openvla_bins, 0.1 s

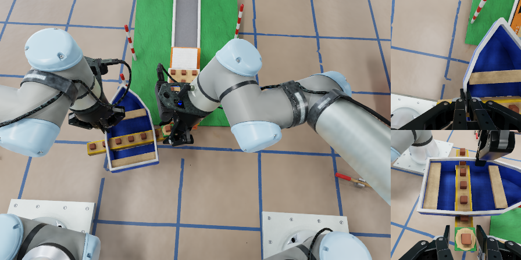R -75 6 749, -51 44 74, -22 -90 38, 48. L -226 -5 741, -1 39 92, 99 -14 7, 6. Camera 900, 1 -39 -92

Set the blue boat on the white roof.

130 126 125 128 128 128 140 128 128 128 128 128 128 0
